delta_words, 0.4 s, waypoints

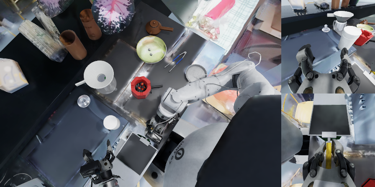R 43 826 -15, -43 65 -63, -83 0 56, 17. L -189 716 -55, -37 19 91, 93 0 38, 90. Camera 885, 0 97 24, 100 0 0

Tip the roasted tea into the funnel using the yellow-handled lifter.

R left 1 up 1 near 1 tipaway 0 close 17 L left 1 up 3 away 2 tipaway 0 close 4
